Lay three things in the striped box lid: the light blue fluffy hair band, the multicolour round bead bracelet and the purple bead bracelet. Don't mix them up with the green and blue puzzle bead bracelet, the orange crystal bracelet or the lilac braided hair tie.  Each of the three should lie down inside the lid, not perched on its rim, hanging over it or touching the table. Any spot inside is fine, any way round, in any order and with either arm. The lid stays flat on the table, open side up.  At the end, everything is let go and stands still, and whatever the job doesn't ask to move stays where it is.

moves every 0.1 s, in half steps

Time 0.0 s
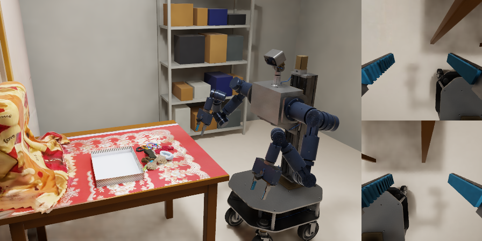C520 R536736825470594488463500593092e573716875 L602736618472595487460501592092e663716623 E500530

L498466504501504498500 B500500502
R497500507 L496428509502508496500
R497500507 L491408511502510496500
R498500506 L490400513504510495500e465384398
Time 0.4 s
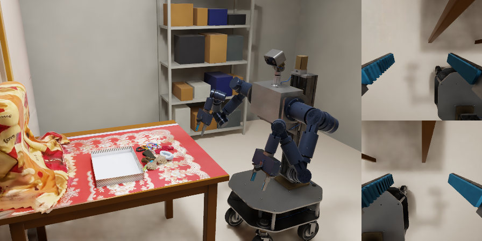C520 R536736825470594488463500593092e573716874 L601721620474596491464499593092e654705616 E500530

R498500506 L489398517502512494500e462376416
R498500506 L486402522501512494500
L476402531501512494500
L471404531501510492500e447384482
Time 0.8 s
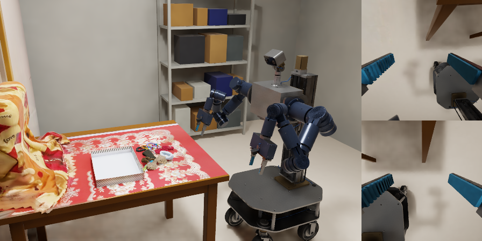C520 R536736825470594488463500593092e573716874 L597701626480598494471500596092e644681606 E500530

L469404532501510492500e451384492
L473406534501512494500
L471404533501510494500
L471406533501510492500e469388517
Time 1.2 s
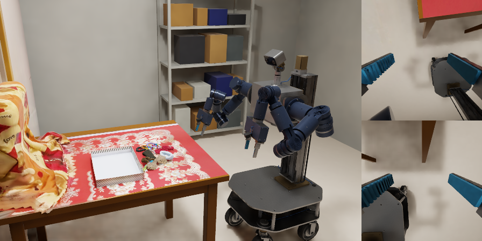C520 R536736825470594488463500593092e573715875 L590682633486599497477500597092e633660609 E500530

L473412534501510492500e472396525
L473416532503508499500
L488446519499506497500
L500480504
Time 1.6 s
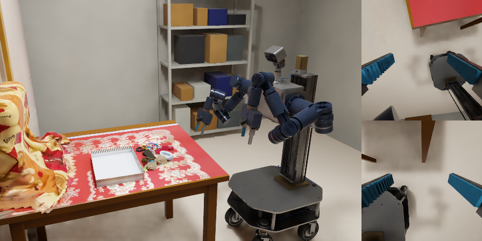C520 R536735825470595488464500593092e577711877 L586669639489599499483499598092e628646614 E500530

R499506502 L503494499
R500514500
R500512500
R500508500
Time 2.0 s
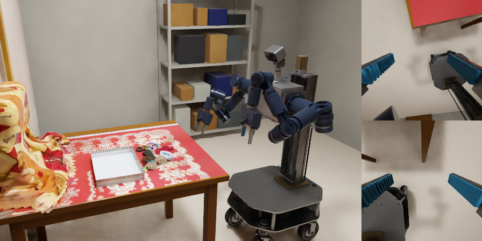C520 R536735825470595488464500593092e578711878 L586669639489599498483500598092e628645614 E500530

R500506500
hold
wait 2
B505500495
B510501489
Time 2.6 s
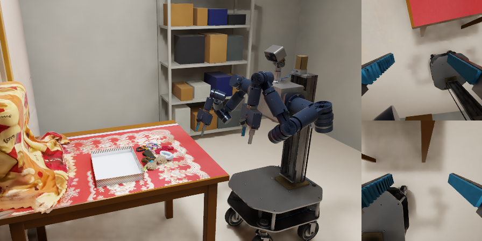C520 R536736825470595488464500593092e579711879 L586669639489599498483500598092e627645614 E500530

B515501484
B518502483
B520502480
B520502480
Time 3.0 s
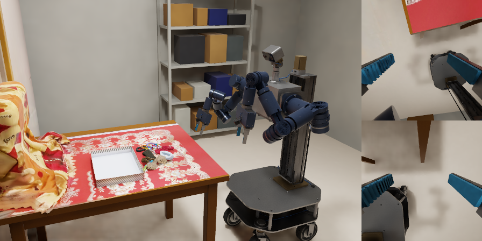C520 R534736828469595489467500594092e578711880 L579669640489599499486500599092e619645614 E500530

B520502479
B520503479
B520503479
B520503479
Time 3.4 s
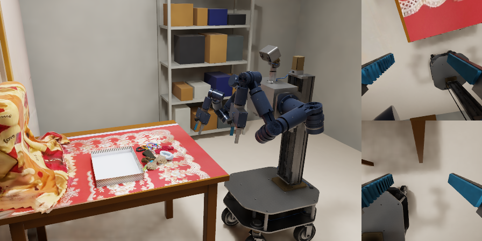C520 R532736831469595490470500595092e579711881 L569669641489599499490500599092e609645614 E500530

B520503480
B520503479
B521503480
B521503479
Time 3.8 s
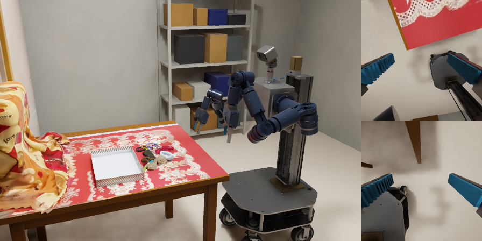C520 R530736834469595491474500597092e579711882 L560669643489599499493500600092e599645614 E500530

B521503479
B520502479
B520502479
B520502479
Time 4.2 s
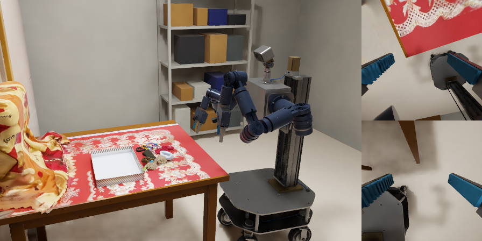C520 R529736836468595492478500597092e579711883 L551669644489599500497500600092e589645614 E500530

B520502479
B520502480
B520501480
B520501480
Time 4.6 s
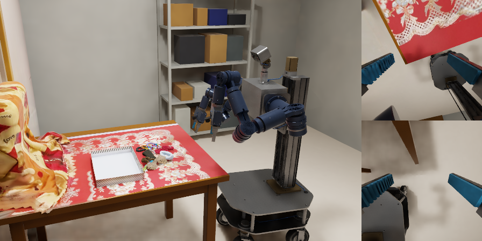C520 R527736839468595494481500598092e579711884 L543669646489599500501500600092e579645615 E500530

B521501479
B521500479
B521500479
B521500479
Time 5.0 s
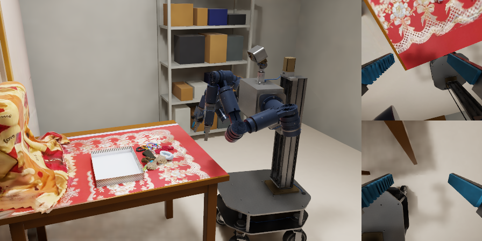C520 R526736842468595495485500599092e580711885 L534669649489599501505500600092e569645616 E500530

B521500479
B521501480
B521501480
B520501480
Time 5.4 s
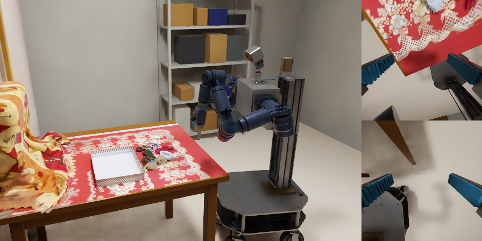C520 R524736845468595496489500599092e580711886 L525669652489599501509500600092e559645618 E500530

B520500479
B520500479
B521500479
B521500479
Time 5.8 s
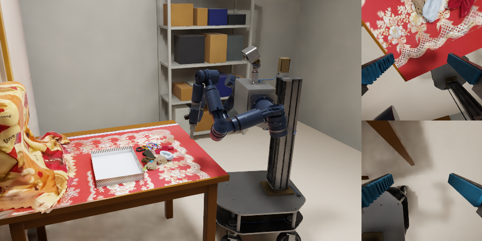C520 R523736849467595497493500600092e580711887 L517669656489599501512500599092e549645620 E500530

B521501480
B521501480
B521501479
B521500479
